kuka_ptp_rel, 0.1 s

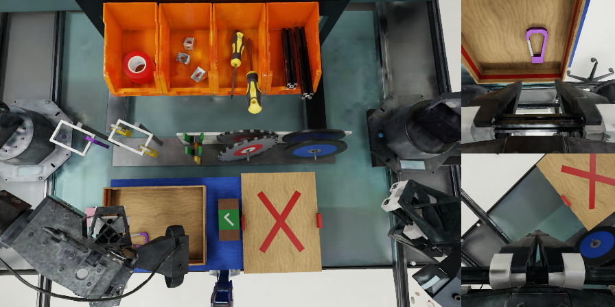R joints 49 -25 28 -1 72 0, -210 -283 239, -19 17 -97, 66 75 0, 0. L joints -35 11 6 -11 90 -35, -234 212 158, -1 34 -94, -100 -1 0, 47. Camera -147 -6 682, 16 -2 -99, -2 -100 2

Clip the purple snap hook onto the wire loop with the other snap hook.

L: PTP_REL {A1 -0.07, A2 -0.07, A3 0.45, A4 0.03, A5 -0.47, A6 0.04}
L: GRIP(30.1)
